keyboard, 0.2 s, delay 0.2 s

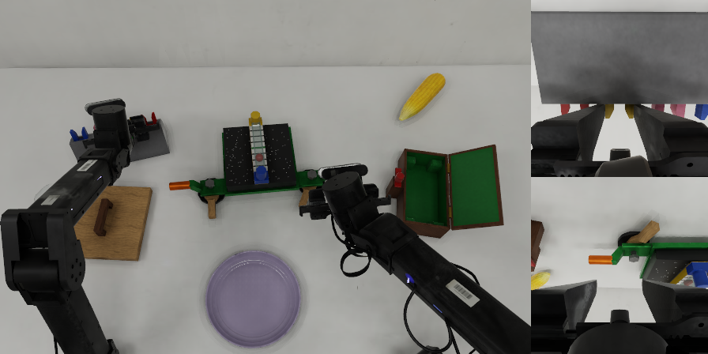R 129 754 362, -7 70 71, -100 0 -9, 53. L -356 804 574, -21 58 79, -97 0 -25, 34. Camera 885, -2 88 47, 100 2 0

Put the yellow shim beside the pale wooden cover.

L> a3 r25 w10 x34
